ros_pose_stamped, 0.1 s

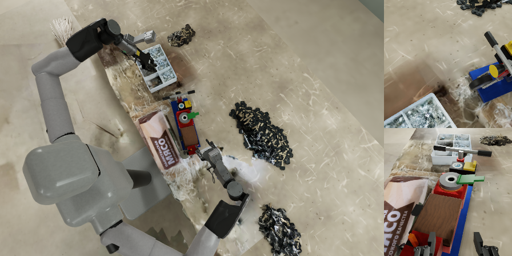R 464 -120 155, 6 91 -41, 100 -7 -2, 51. L 488 352 173, 40 -41 -82, -62 -78 9, 25. Camera 336 -203 1046, 15 20 -97, 83 -56 1
right_pose: {position: {x: 0.4644, y: -0.1197, z: 0.1551}, orientation: {x: -0.618, y: -0.570, z: -0.390, w: 0.375}}
right_gripper: {position: 0.0513}
left_pose: {position: {x: 0.4881, y: 0.3520, z: 0.1735}, orientation: {x: 0.904, y: -0.301, z: 0.269, w: 0.139}}
left_gripper: {position: 0.0250}

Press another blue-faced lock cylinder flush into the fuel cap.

right_pose: {position: {x: 0.4644, y: -0.1196, z: 0.1552}, orientation: {x: -0.618, y: -0.569, z: -0.391, w: 0.376}}
right_gripper: {position: 0.0524}
left_pose: {position: {x: 0.4713, y: 0.4162, z: 0.1559}, orientation: {x: 0.930, y: -0.251, z: 0.244, w: 0.110}}
left_gripper: {position: 0.0260}
